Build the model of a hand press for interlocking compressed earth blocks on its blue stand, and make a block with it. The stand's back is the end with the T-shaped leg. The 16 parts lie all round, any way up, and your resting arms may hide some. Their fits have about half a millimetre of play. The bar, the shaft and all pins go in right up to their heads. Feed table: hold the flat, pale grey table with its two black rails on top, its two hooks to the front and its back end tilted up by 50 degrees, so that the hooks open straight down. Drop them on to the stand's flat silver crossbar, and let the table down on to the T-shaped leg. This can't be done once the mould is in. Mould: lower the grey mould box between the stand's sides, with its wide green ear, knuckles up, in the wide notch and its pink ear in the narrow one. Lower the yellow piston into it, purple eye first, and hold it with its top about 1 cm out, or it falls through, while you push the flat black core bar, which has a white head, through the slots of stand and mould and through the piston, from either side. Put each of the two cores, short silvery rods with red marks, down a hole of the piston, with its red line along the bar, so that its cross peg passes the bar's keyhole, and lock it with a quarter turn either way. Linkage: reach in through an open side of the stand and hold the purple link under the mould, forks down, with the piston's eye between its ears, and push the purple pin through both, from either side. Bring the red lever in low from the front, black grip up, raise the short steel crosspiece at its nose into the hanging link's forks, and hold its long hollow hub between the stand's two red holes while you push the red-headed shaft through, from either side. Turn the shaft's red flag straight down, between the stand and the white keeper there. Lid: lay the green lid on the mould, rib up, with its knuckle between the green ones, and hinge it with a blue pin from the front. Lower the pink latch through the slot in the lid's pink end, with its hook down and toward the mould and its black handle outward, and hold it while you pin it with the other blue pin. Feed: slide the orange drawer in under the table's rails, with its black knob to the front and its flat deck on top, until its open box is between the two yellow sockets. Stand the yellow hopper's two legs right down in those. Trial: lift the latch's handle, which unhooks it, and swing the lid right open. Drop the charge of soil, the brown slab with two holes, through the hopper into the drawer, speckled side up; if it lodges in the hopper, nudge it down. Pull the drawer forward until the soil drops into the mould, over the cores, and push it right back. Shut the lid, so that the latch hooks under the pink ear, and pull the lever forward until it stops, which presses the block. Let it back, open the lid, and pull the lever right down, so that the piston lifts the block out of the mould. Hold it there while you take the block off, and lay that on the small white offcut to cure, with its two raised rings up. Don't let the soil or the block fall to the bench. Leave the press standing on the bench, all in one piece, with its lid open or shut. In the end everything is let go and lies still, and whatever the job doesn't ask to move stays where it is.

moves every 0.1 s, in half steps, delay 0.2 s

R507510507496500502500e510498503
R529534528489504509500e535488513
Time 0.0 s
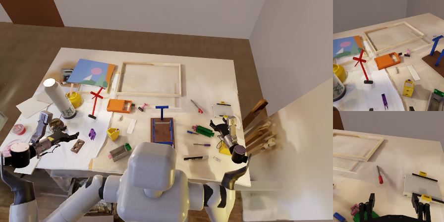C556 R582757410479527594598499522071e574782285 L390726371533558575590503457070e384722254

R558564547479508516500e564476522
R587588552469514517500e583464529
R606594543465520515500e585456530
R605578529469520511500e573458526
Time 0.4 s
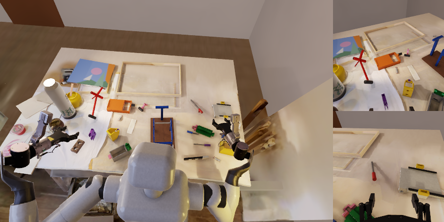C556 R590766416480534592598510518071e581779287 L390726371533558575590503457070e384722254

R576552513480514506500e548470516
R535520505492506501500e521486508
R506504501
hold
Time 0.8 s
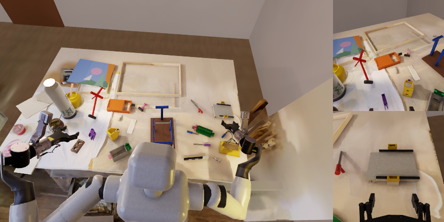C556 R607780420487549586598519504071e593772292 L390726371533558575590503457070e384722254

hold
hold
R500500504500500500477
R499502508500500500477
R497508514500500500484
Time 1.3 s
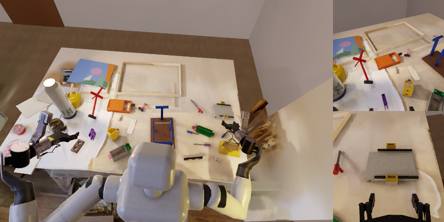C556 R607780421487549586598519504071e594772292 L390726371533558575590503457070e384722254

R496510520
R494512527
R495512529e508494517
R493514531e508494517
